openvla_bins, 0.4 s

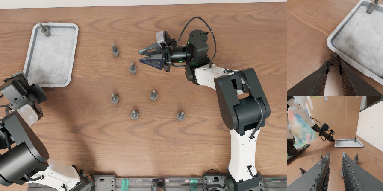R -3 -132 809, -100 6 2, -5 -91 41, 31. L -436 -16 931, -33 -32 88, 85 -50 14, 18. Camera 895, -3 -33 -94

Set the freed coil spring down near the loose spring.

128 128 128 128 128 128 83 129 129 129 127 128 128 32
